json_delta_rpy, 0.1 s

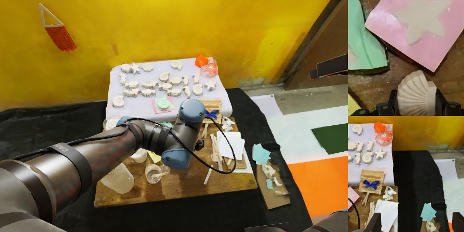R 379 -359 439, 50 -2 -86, -1 -100 2, 87. L 383 -43 16, 0 0 -100, -17 -99 0, 48. Camera 128 33 732, 52 -6 -85, -11 -99 0

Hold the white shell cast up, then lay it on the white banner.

{"left": {"grip": 0.49}}
